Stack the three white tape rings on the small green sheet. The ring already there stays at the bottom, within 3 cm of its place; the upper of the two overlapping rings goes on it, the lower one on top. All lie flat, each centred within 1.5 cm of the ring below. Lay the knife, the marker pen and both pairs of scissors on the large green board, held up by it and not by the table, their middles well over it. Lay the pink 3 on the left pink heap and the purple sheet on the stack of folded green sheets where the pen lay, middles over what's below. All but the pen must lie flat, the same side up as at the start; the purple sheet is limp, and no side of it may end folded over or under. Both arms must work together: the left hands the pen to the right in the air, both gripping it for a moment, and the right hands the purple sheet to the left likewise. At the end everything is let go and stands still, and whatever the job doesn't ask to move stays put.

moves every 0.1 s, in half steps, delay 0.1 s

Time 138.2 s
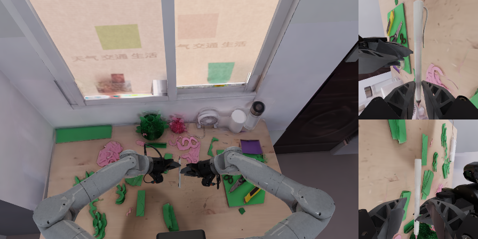C561 R502780337421561500439421500035e610717286 L499783347577561518438579500009e393723282

R488510499
R488512497e494516504
R490510497e496516502
R492506500
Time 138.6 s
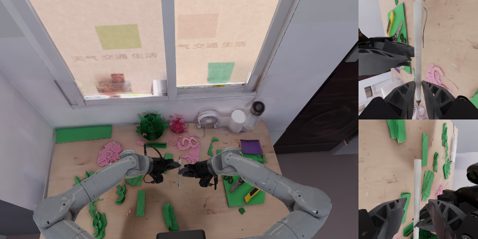C561 R500782337421561499439421500035e608719287 L500783347578561518439579500008e393723282

R492506502
R492508502
R492508500
R494506500
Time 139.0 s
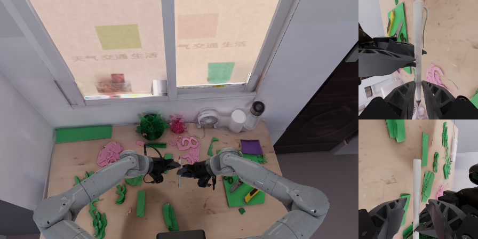C561 R498783337421561499439421500035e608720288 L500783347578561518439579500008e393723282

R496502500500498500464
R498502500500500500464
R500502500500500500479
R498500500500500500492
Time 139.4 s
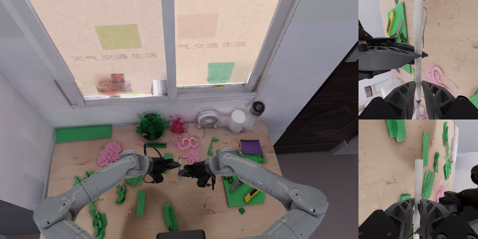C561 R498784337421561499439421500009e607721288 L499783347578560518439579500009e393723282

R498500500500500500492
R500500500500500500492
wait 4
L500500500500502500522
L500500500500502500522
L500498500500500500516
L500498500
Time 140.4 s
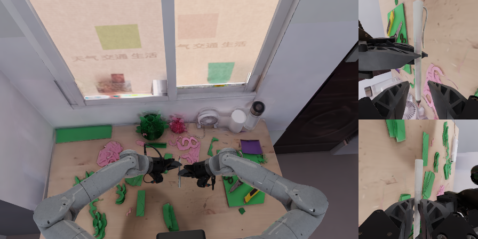C561 R498784337421561499439421500009e607721288 L499784347578560518439579500028e393723282

hold
hold
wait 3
L494496500500500500514
L486490497500500500514
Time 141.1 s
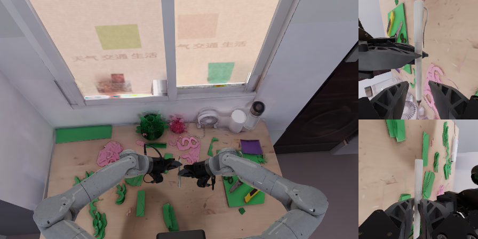C561 R498784337421561499439421500009e607721288 L499783347578560517439579500033e393723281

R520504493498506492492 L482486497500500500508
R543508488495512486492 L482484497
R559508485491518481492 L484486497498496504500
R567512484489522477492 L486486497496492508500
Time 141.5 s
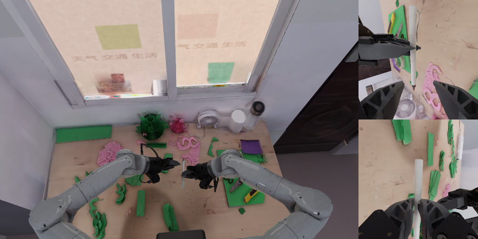C561 R503785336426567502433426506009e610719285 L496781346577561517438578499043e391721279

R547506486493514484492 L492488498498494506500
R547506484495514486492 L492488500491490510500
R561510483491520479492 L488490499483484517500
R551508485493516484492 L494488500489488513500
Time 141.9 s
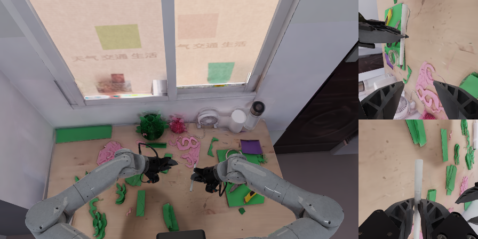C561 R515788333437577507425437520009e614715279 L493780346571568519433573488044e391719279

R547506486495514486492 L496488498489488509500
R561512483491520479492 L492490498483482513500
R549508487493516484492 L496490500487486509500
R547506486493514486492 L498486500486488507500
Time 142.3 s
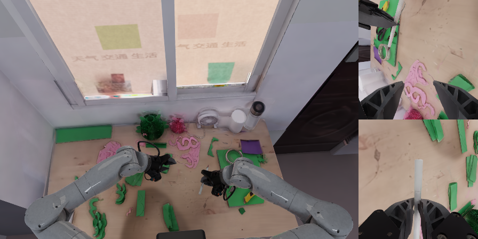C561 R527790329449585509421449534009e617713273 L491778345562577518429564473044e391716281

R561510483491520481492 L492490500479482509500
R549508487493516486492 L496488504488486507500
R547508484493514484492 L494490504486486505500
R561512483491520479492 L494490502480480505500e511504513
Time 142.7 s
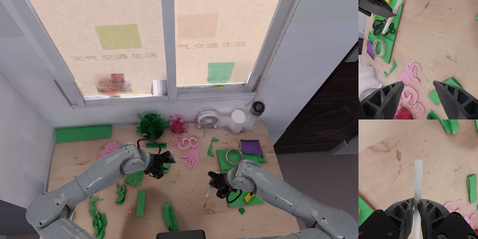C561 R538792326461592510420461546009e619711268 L489776344555582515429556457044e393714283

R547508486493516486492 L494490506486484505500e509506511
R549508487493516484492 L498490504484484501500
R561510483491520479492 L496490504478480501500
R547508486493514486492 L498492506484486501500
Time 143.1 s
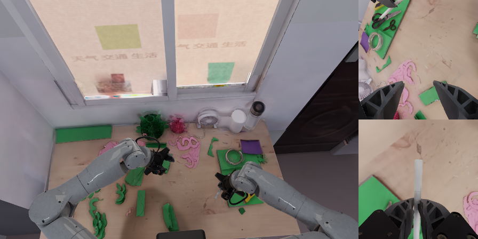C561 R549794323475597508423475558009e620710265 L488774344552585509434546441044e395714286

R547508486493514484492 L498490508486484501500
R561510481491520479492 L498490506480478501500
R547508486493516486492 L500490508484484499500
R545520488493514486492 L500492508486484497500
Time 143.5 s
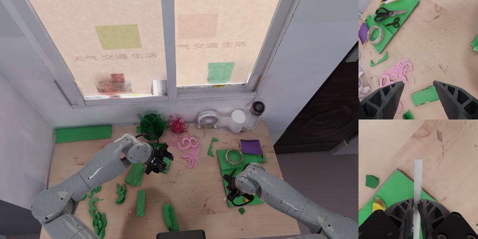C561 R560796320489599504428489569009e620710263 L488773345550586504442537427044e396713288

R555534487493516482492 L498492506482480497500
R545534484493514486492 L498492504484484497500
R521548489494506494492 L500492506482480495500
R508566496 L500490506478474491500
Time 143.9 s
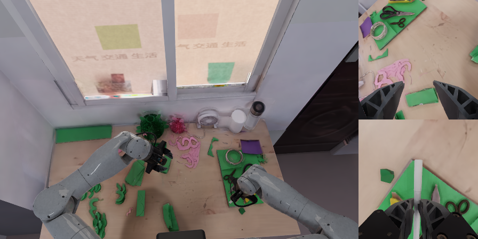C561 R569802318499600501434498576009e620711263 L487771345552585500453529416044e397713289

R502546494e496522508 L500494506486484495500
R502526492e498518502 L498496506486484495500
R500526496 L502492504481476489500
R500516498 L500492508479472487500
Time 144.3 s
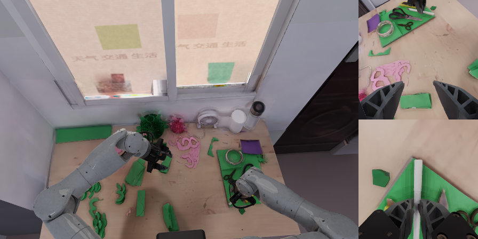C561 R570810318499600500435500576009e620714265 L488769346557582497468519407044e397714289

R500504498 L498494508479472487500
R502504498500502498514 L498494508481470485500e491526485
R502504498500502498514 L498494508481470485500e489528481
R500502498500500500510 L500494504485476487500
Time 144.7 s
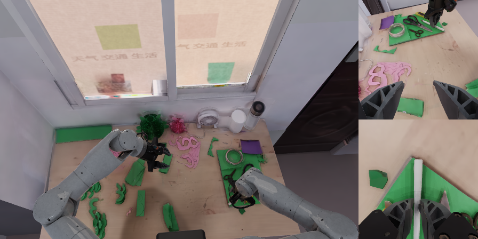C561 R570811318500600500435500576015e619714266 L488767347566575498489506401044e396718286

L502494504489482489500
R500486498 L500496502494490494500
R500472498
R500466504
